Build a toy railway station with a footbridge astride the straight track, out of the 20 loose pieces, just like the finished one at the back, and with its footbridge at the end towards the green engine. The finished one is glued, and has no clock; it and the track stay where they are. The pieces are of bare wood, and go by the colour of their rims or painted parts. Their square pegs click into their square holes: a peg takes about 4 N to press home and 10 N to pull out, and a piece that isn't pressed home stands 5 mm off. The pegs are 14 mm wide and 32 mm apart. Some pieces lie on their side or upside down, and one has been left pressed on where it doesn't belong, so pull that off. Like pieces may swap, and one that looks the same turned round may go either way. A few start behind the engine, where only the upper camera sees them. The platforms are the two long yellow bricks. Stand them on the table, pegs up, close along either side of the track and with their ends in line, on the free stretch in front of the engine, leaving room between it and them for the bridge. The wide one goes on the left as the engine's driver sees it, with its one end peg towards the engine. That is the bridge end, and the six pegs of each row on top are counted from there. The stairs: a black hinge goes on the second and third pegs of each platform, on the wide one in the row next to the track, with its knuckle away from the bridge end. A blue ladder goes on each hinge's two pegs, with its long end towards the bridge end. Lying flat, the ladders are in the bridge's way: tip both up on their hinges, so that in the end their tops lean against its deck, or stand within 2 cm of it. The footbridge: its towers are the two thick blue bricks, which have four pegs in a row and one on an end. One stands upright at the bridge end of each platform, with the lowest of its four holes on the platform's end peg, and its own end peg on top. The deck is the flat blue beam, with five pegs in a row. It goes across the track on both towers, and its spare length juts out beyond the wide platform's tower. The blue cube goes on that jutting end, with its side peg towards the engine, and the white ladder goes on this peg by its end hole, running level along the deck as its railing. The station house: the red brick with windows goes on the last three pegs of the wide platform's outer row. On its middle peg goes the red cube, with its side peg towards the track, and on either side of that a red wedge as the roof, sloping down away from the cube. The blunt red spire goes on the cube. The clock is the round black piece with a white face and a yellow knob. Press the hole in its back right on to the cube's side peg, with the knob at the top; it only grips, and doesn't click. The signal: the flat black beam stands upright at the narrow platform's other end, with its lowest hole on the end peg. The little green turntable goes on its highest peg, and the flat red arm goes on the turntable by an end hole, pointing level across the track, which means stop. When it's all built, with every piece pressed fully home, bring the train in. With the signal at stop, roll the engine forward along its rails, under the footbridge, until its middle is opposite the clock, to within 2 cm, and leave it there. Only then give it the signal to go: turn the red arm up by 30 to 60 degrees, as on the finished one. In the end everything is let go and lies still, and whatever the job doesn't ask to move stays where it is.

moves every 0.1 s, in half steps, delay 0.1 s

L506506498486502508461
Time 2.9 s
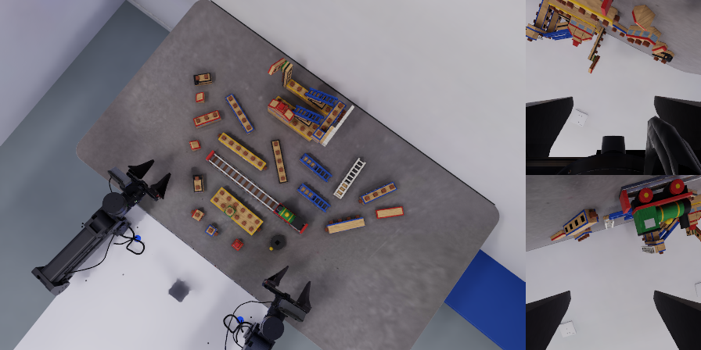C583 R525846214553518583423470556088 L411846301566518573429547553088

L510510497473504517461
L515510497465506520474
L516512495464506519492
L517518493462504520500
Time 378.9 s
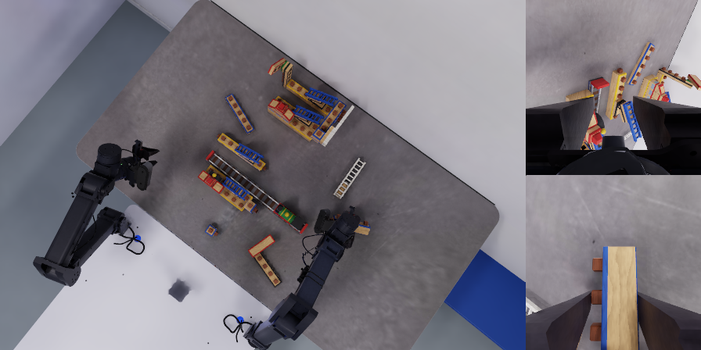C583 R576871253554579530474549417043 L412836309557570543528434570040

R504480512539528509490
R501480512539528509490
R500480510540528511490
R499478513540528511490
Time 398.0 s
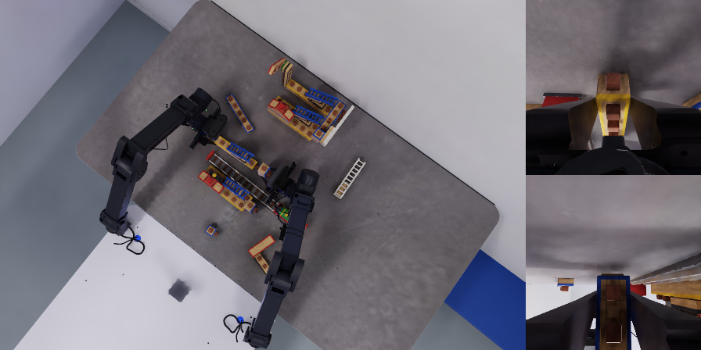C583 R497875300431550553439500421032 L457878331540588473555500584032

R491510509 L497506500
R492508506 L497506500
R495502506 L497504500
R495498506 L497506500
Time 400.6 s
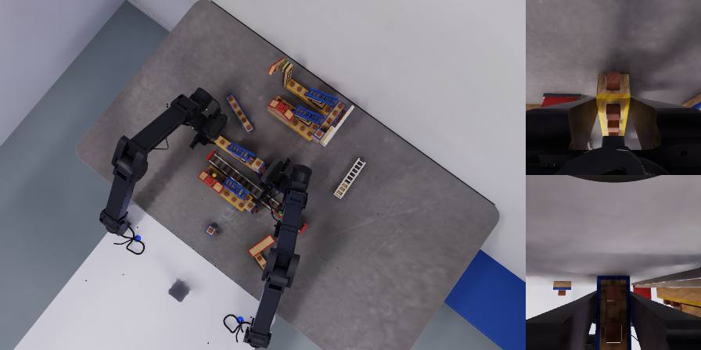C583 R492877304431550553438499421032 L457878331540588474555501584032

R480488502504494502490 L505506486496502498490
R483492500503498500490 L502506489496502501490
R484492502 L502506489
R490496500502498499490 L500504493497502500490
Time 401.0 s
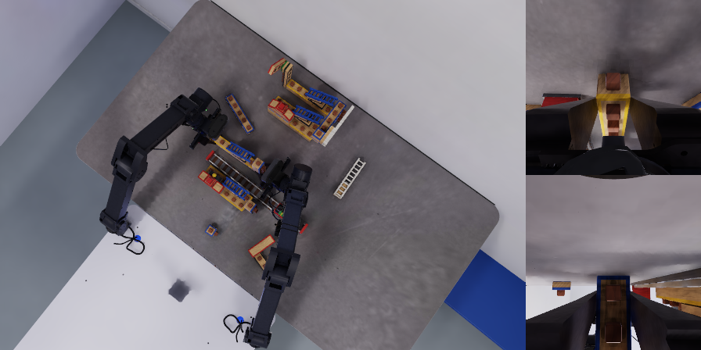C583 R492877304431550553439499421032 L457878331540588474554500584032

R494498499500500500490 L500500497
R499500498499500498490 L500498500499500498490
R502502499 L498496501
hold
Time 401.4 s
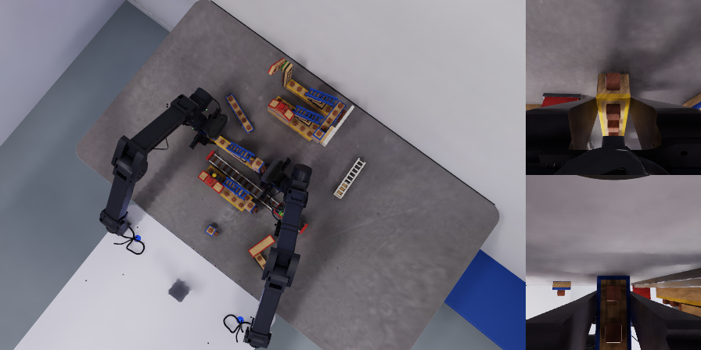C583 R492877304431550553439499421032 L457878331539588474555501584032

hold
hold
hold
hold
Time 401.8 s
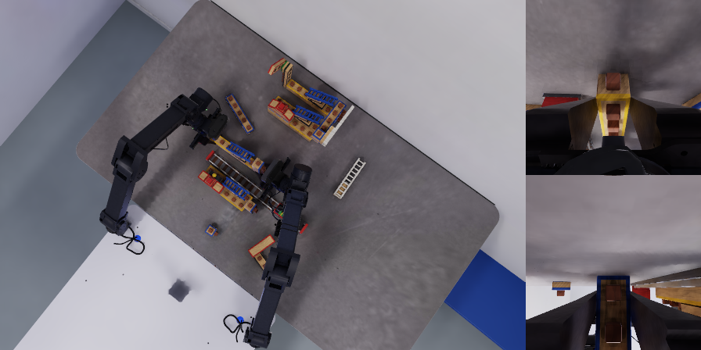C583 R492877304431550552439499421032 L457878331539588474555501584032

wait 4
R502500499499502498515 L502498499500500500518
R502500499499502498514 L502498499500500500518
R502500499500502500512 L502498499499500498516
L502496506
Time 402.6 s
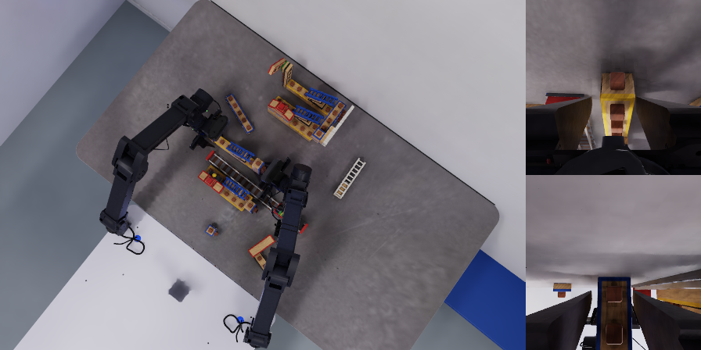C583 R492877304432551552439500421044 L457878330538588472555502583047

L503496508
R498496501 L503496508
L504496505
R500496500 L501496504
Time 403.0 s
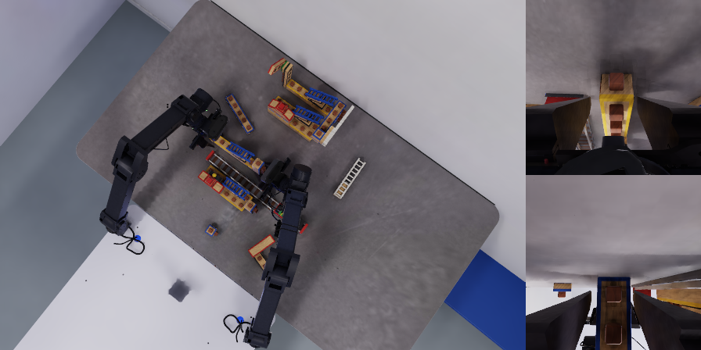C583 R492877304432551553438500421044 L457878331539588473555501583048

R502494499 L499494506
R515478489 L491472509
R526462481 L486452508
R535442470490510497500 L480420500503498498500
